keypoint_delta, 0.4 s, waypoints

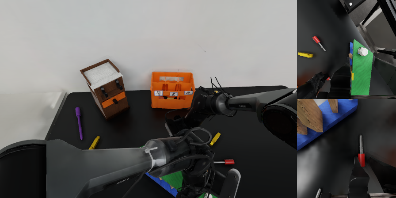R 93 611 295, -33 94 -11, -33 0 94, 30. L 115 509 93, 19 97 -13, -59 0 -80, 68. Camera 628, -3 76 65, 100 4 0

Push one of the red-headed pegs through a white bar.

R500500500495500514505501486 L500501500508501511491501488
